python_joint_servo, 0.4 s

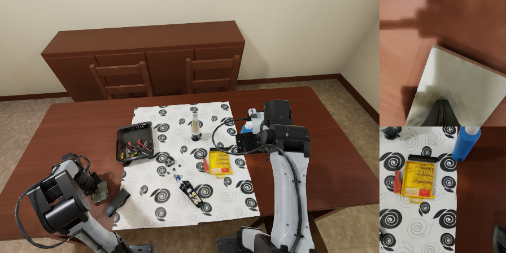R joints -11 76 99 -83 -5 -12, 276 -266 326, 51 0 -86, 3 -100 2, 97. L joints 33 107 66 -50 0 -7, 268 405 21, -1 -1 -100, 64 -76 0, 2. Camera -66 -39 876, 62 -2 -78, -7 -100 -3
right.servo_j([-0.188, 1.322, 1.734, -1.451, -0.095, -0.204])
right.gripper.move(0.097)
left.servo_j([0.584, 1.872, 1.160, -0.872, 0.006, -0.118])
left.gripper.move(0.002)

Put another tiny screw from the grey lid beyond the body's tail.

right.gripper.move(0.098)
left.servo_j([0.583, 1.794, 1.159, -0.875, 0.003, -0.119])
left.gripper.move(0.000)
